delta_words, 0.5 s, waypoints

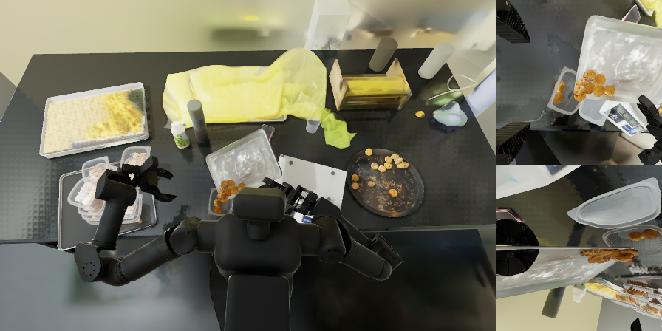R 91 1153 518, -66 43 61, -48 -87 9, 3. L -318 1115 464, 67 74 8, 29 -16 -94, 105. Camera 1327, 1 89 46, 100 -1 0

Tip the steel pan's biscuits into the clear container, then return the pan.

R left 2 up 8 near 8 tipaway 6 ccw 1 close 3 L right 0 tipaway 0
